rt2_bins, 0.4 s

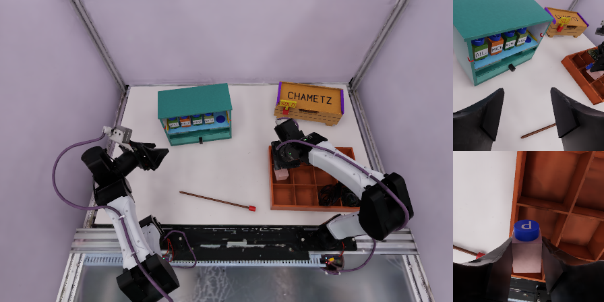R 255 -151 101, 36 13 -92, 15 -99 -8, 38. L 250 277 249, 81 -56 -13, -50 -80 34, 66. Camera -159 29 954, 49 3 -87, 1 -100 -2

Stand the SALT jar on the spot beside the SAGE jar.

0 125 157 154 181 127 147 255 118 90 128 87 149 94 69
